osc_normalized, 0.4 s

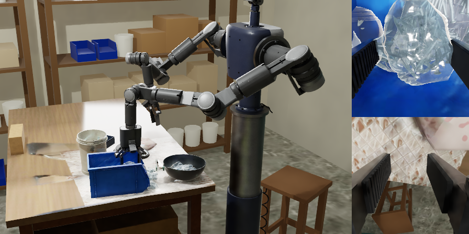R 403 -229 154, -15 -1 -99, 18 -98 -2, 38. L 612 79 75, 3 -4 -100, 100 -1 3, 67. Camera 973 1687 908, -31 -89 -34, -94 33 0

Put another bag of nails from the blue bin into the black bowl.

[0.000, 0.000, 0.000, 0.000, 0.000, 0.000, -0.06, 0.009, 0.063, 0.104, 0.000, 0.000, 0.000, -0.65]
